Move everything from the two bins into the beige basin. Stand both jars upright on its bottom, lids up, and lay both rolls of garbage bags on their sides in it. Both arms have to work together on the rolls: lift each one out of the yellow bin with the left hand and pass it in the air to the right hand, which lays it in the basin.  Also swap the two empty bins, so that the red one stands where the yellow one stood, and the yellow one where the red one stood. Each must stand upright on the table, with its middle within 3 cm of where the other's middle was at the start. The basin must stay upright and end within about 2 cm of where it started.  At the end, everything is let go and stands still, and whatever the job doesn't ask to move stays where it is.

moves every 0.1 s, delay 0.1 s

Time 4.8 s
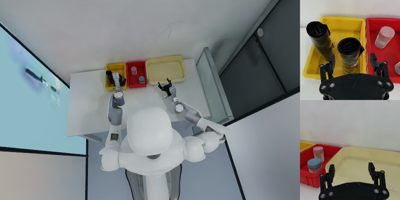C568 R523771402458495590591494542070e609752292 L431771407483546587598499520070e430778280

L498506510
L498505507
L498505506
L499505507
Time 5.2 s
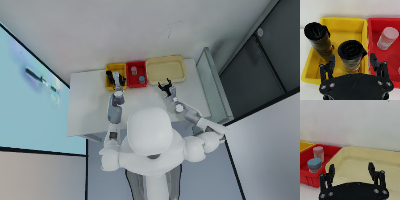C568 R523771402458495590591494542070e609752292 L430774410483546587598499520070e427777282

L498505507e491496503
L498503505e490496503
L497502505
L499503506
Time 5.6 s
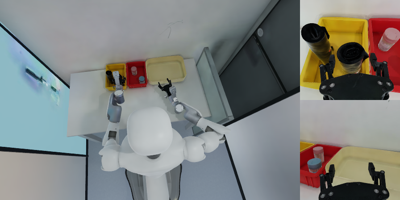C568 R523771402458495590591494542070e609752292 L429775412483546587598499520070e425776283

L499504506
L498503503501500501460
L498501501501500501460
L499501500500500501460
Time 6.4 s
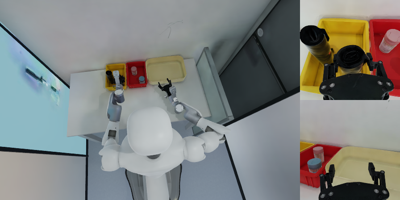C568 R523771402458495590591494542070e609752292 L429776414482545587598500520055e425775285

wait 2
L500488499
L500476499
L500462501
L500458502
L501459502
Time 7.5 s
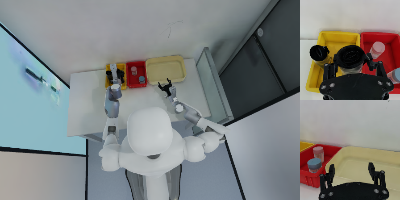C568 R523771402458495590591494542070e609752292 L432755414489546588599493516055e425770293

R493498499502501496500 L522494501503508484490
R486496499504501491500 L521497500502508484490e489500496
R475493498507501488500 L522497500502509484490e486499495
R472492498509502485500 L517499501502508486490
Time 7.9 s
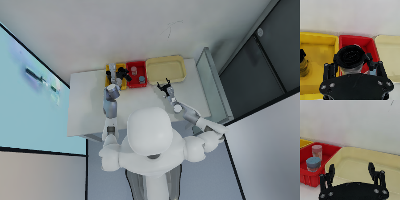C568 R520770402459495591590483540070e607753294 L442752415511542590595470502055e424770292

R469493498508502484500 L519498501502508484490
R469492498508502484500 L519499501502508484490
R468491498509502484500 L521498501502508484490e492500495
R468491498509502484500 L522499501502508484490e492500496
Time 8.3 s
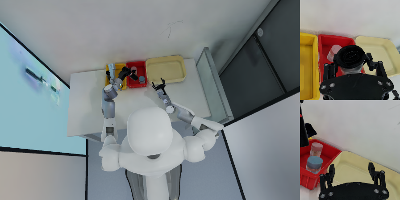C568 R509768401461492592585458532070e601756299 L451750416531534589586450489055e423771291

R470492499509502484500 L519500501502508485490
R472493499508502485500 L519501500501508485490
R481496499505501491500 L511501500500504491490
R484495499504501493500 L510499500501504493490
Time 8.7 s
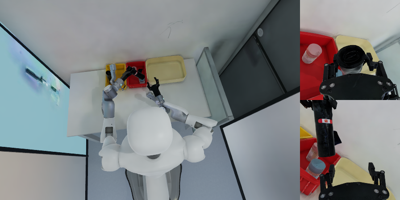C568 R498765401462489592574437523070e594758305 L459750416547523585572434479055e422771290

R486496499505502491500 L511497500502504491490
R484495498505501492500 L510499501501504492490
R487497499503501493500 L509500500500503493490
R491498500502500496500 L505499501500502496490
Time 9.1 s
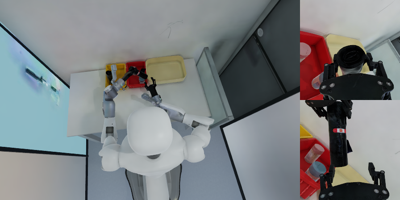C568 R493764400463488592567428517070e590759308 L463750416554517583563427474055e423772289

R492498500502500497500 L505498500501502496490
R493498500502500496500 L505498500501502496490
R491497499503500496500 L506498500501502496490
R492498499503501495500 L506498500501502496490
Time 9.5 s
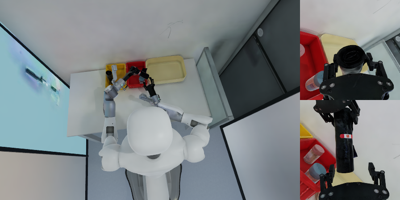C568 R490763400463487592563424515070e587758310 L465749416557513581558424471055e423772290

R492499499502501496500 L505498500501502496490
R495498499 L503499500
R498499500
L501498500
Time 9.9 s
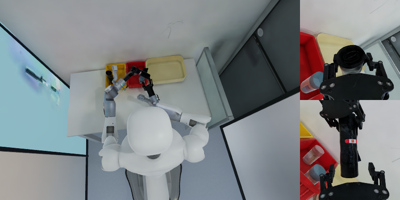C568 R488763400463486592560421512070e585759311 L467749417559510580555422469055e424772290

L501498500
L501498500
L501498500
L501498500
L501498500
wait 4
R495500509
R491500518
R489498523
R492497522
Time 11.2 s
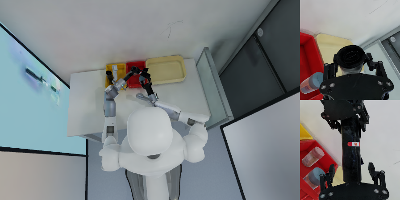C568 R485763404463486592560421512070e582759313 L467749417559510580554422469055e424772290

R494496519
R496498514
R497498512
R497498510
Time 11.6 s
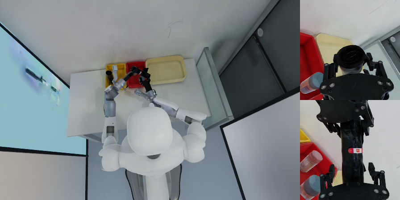C568 R482762411463486592560421512070e578758316 L467749417559510580554422469055e424772290

R498498509
R498498508
R498499508
R498498508
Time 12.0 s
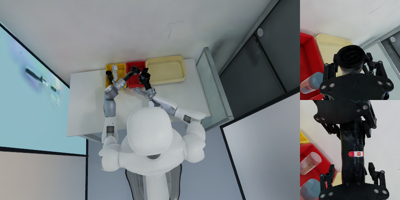C568 R481761414463486592560421512070e576757317 L467749417559510580554422469055e424772290

R498499506
R499499503500500500460
R500500501499500500460
R500500501499500500460
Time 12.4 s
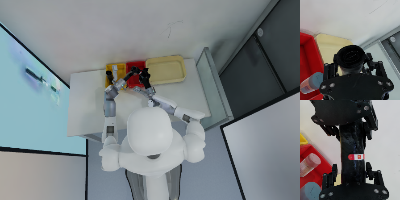C568 R480761416463486592560421511051e574757318 L467749417559510580555422469055e424772290

R499502500499499500460
R499502500499499500460
R499502500499499500460
R499502500
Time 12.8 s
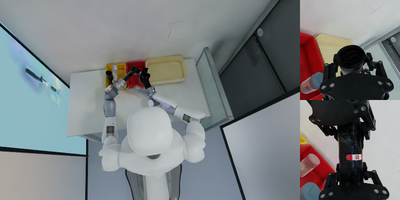C568 R480760416463485592560421511042e575756318 L467749417559510580555422470055e424772290

R499503500
R499503499
R500503499
R500503500 L501500499500500500514
R499503500 L501500499500500500512
R499503500 L501500500500500500510
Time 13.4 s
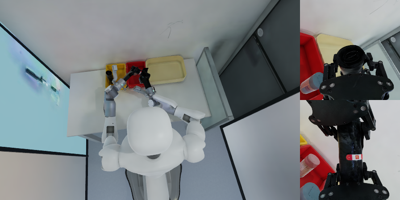C568 R480760416463485592560421512042e575756318 L467749417559509580554422469060e424772290

R500502500 L499502501
R500502500 L499503501
R500502500 L499503501
R500502500 L499503501
R507502501 L492499497
R514502501499501501490 L485496494
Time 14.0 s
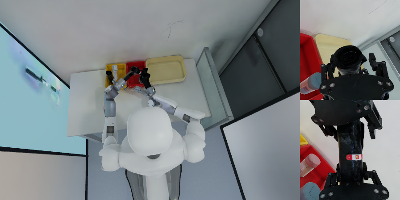C568 R480760416462486592560421512042e575756318 L467748416560509580554422469066e423772290

R525504505495504501490 L475492491
R530505508492506502490 L469491490499498502500
R533502510490507503490 L464499493499497507500
R533501511488508504490 L464506495500495511500
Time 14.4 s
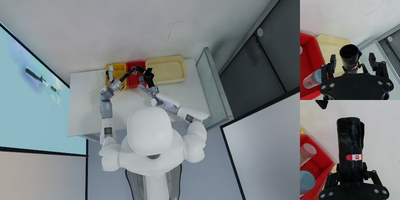C568 R490763418468494595561423516042e580756317 L459744412560510580555423469066e420771288

R533501512488509505490 L463513498499494515500
R532500512488509505490 L464517499499493518500e470490490
R532502511488509504490 L462518500499493519500e468488490
R533500512488509504490 L464518499499493519500
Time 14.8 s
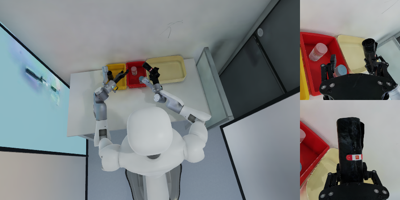C568 R503766423480512597567430522042e583755316 L446748411550522584572435474066e411769284

R533500512488509504490 L464517500499493519500
R533498513488509504490 L464517499499494519500
R533499513488509504490 L463518499499493519500
R534499514488510504490 L463517499499493519500
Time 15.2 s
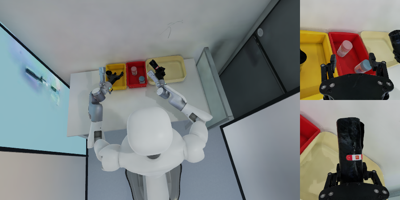C568 R516768428491530595573438527042e584753317 L432754410536534587588456481066e402765281

R534500514488510504490 L464517498499493518500e479487489
R532499513488509504490 L463517498500493518500e479487489
R533500513488509504490 L463517498500494519500
R533499514489509504490 L464518498499494519500
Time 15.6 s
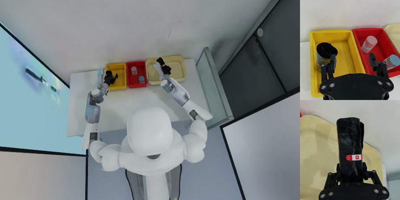C568 R529771433501548587579446528041e583750320 L419760409518542589597480490066e395761277

R533500514488510504490 L469515499499494516500
R533500514488510504490e498477516 L475512499499495513500
R532500514488509505490e499472517 L484507499500497507500
R537498514488510502490 L491502499500498502500
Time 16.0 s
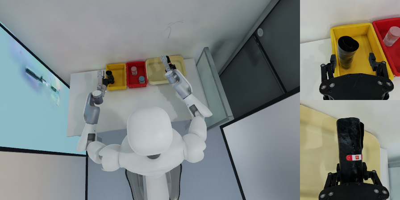C568 R541773438508565576586457527041e581744325 L410765408505545589600499495066e391758275

R531504512489510503490 L494502499
R523509510490509504490 L495501500
R514520505492508503490e489486510 L495501500
R508525503495507502490e488492507 L495502500
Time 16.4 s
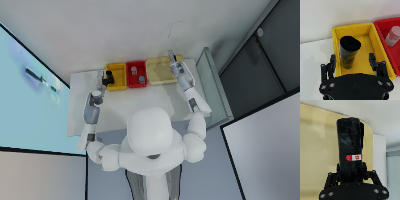C568 R552777442514577563591465522041e576736330 L409765408504545589600499496066e391758275

R503530501495507501490 L495501500
R502529500496507501490 L495501500
R499519500498504501490 L495501500
R501516500498503501490 L495501500
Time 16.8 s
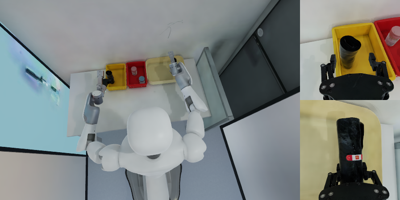C568 R553788442518581556593467516041e571735332 L409765408504545589600499496066e391758275

R501516501498503501490e493495504 L495501500
R500515501499503500490 L496501500
R503510501500502499490 L497501500
R501507500 L498501499
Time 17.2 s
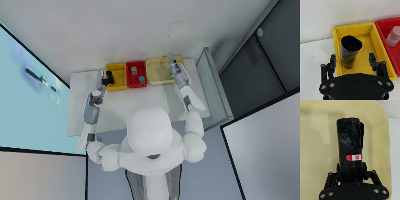C568 R554794442519582554594469514041e568734333 L408765408503545589600500497066e391758275

R500507500499501500490
R499508500e496496502
R499506501
R503505502
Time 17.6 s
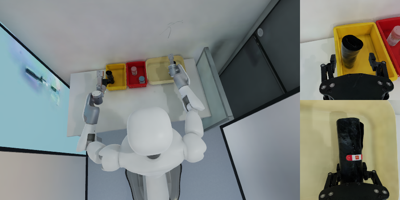C568 R553798442519583552594470513041e566734333 L408765408503545589600500497066e391758275

R502506501
R500503501
hold
hold
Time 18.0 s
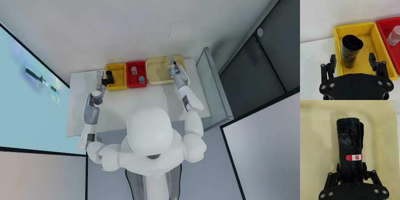C568 R554799442520583552594469513041e566734334 L408765408503545589600500497066e391758274

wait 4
R500503500
R500506500
R500508499
R501509499
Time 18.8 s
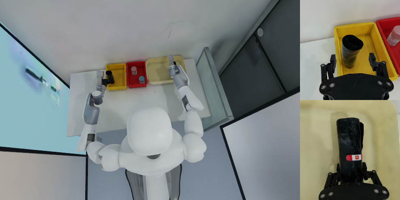C568 R554801443520582553594469513041e565734334 L408765408503545589600500497066e391758274

R500509499
R500509499
R500508499
R500500500
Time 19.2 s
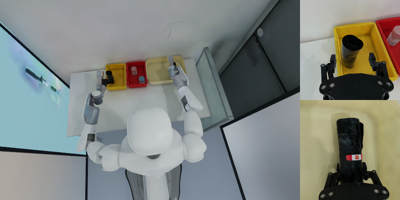C568 R554803443520582553594469513041e564735334 L408765408503545589600500497066e391758274

R500500500500500500490
hold
hold
hold
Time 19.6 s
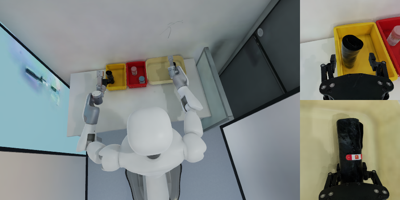C568 R553803443520582554594469513041e564735334 L408765408503545589600500497066e391758274

hold
R500501500500500500517 L502506508
R500501500500500500517 L503512515
R501500499500500500515 L505516519
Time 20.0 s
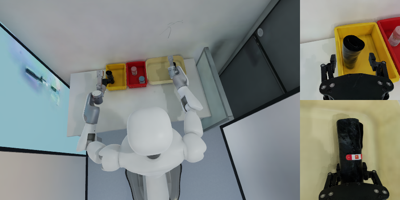C568 R553803443520582554594469513047e564735334 L407767410502545589600500497066e392758276

R500500499 L505514519
L504509512
L503506510
L502506511
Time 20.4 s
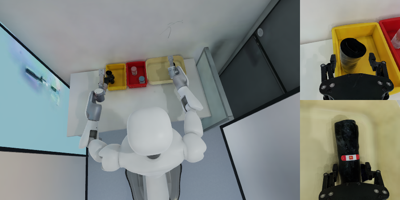C568 R554803443520582554594468513056e564735333 L408772416502546589600500497066e394758280

L503505508
L503504507
L503504508
L503504508
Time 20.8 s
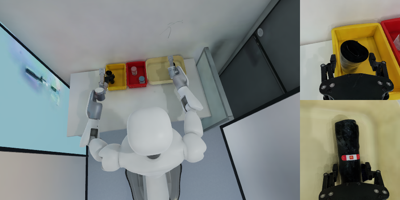C568 R554803443520582554594468513056e564735333 L408774419502546589600500497066e395758282

L503503506
L502503506
L503503507
Re501495502 L503503507
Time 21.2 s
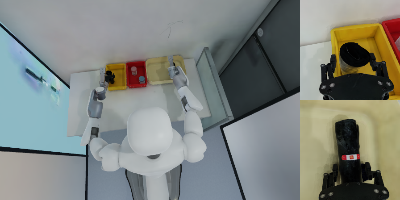C568 R554803443520582554594469513056e564735333 L408776421502546589600500497066e396758284

Re501494502 L503502504500500500460
R505497502 L502501502500500500460
R503498502 L502500501500501500460
R502498502 L503500501500501500460
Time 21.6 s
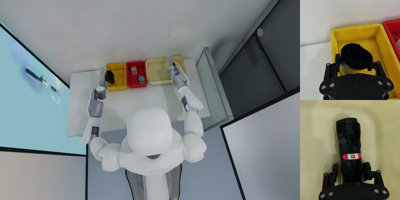C568 R553804443520582553594469513056e565734334 L408777422502546589600500498049e397758285

R501498502 L502500501500500500460
R500498501 L501500501500500500460
R499498501
L502500501
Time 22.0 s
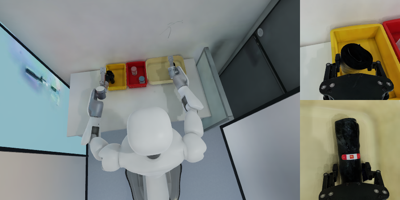C568 R554803443520582553594469513056e565733334 L408777422502546589600500497049e397758285

L502500501
L502500501
L502500500
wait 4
R501486497 L501489500
R501473494 L501478500
R501458491500500501508 L499464502
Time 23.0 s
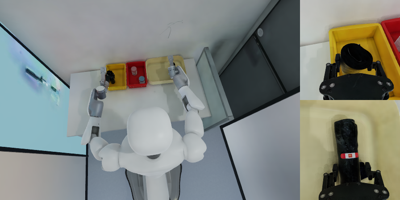C568 R554800442521582553594468512057e567733333 L409775422503547588600500497049e397757286

R499449488500500501508 L497457502
R496448488503498500509 L499457501501499499490
R492453488504497500505e524491494 L502460500501499498490
R484471486507494499500e526495491 L509467500501499495490
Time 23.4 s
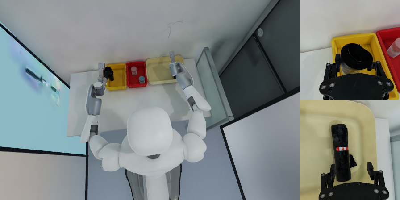C568 R553781437520581555594468513066e577732331 L410761422503547588600499497049e397755289

R480480487512492495500 L514473500500499493490
R471493483513490495500 L520484499499499491490
R468498482513489496500 L524489498499499489490
R469499482513489495500e518501490 L527495497498499488490e513507505
